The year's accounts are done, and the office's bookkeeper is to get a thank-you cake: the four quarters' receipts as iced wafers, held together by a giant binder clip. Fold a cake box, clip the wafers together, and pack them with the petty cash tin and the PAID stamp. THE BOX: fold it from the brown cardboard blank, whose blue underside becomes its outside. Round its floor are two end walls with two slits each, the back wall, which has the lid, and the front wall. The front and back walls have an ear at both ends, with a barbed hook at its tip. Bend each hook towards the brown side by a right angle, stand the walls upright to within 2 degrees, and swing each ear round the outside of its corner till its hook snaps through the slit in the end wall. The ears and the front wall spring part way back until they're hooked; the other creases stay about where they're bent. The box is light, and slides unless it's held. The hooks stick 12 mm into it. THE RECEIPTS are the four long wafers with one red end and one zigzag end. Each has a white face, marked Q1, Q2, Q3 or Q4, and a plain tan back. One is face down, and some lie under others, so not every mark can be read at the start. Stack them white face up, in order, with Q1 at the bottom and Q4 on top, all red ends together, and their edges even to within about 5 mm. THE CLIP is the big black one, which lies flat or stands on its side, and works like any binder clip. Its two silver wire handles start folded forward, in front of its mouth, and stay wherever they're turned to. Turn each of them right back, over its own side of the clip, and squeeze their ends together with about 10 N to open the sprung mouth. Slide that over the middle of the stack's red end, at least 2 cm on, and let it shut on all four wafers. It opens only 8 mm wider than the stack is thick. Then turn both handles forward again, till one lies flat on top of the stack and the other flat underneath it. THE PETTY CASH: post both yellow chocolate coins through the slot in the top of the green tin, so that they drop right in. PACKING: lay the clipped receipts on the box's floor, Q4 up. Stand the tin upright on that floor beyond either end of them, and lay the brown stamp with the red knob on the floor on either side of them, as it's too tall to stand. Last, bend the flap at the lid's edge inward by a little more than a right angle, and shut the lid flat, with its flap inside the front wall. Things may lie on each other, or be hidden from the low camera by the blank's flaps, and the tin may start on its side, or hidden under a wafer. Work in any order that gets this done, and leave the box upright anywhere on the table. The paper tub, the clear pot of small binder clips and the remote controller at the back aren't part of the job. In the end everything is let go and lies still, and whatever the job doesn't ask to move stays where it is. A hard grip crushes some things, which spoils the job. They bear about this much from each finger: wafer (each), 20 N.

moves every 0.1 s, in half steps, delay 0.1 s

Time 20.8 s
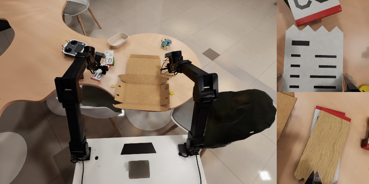C558 R559698429498575566597485519000 L438698418518590540592499460069

R507438492537484487500 L570490469504534498500
R506442494533488488500 L560490472502530498500
R504436496535486486500 L564490471502532498500
R503436490537484487500 L569492465502536498500
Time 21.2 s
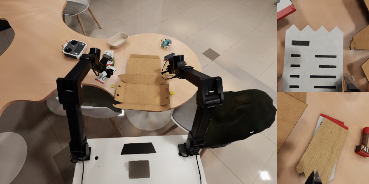C558 R558694425494566575593476528000 L449697413525589537583500444069

R507440492533488488500 L561492466502532498500
R505438492535488488500 L567490467500532496500
R505438486537486487500 L569490463500534498500
R505440490533486488500 L559492466500530498500
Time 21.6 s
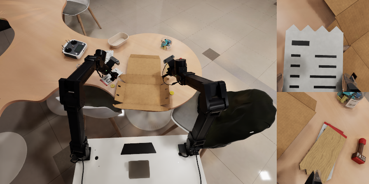C558 R557691420488556582587467536000 L460697408532589531570500429069

R503438492535486488500 L565494463500532496500
R503438486537486489500 L569494461500536496500
R507442488533488490500 L561492464500532498500
R507438488535488490500 L565494463500532498500
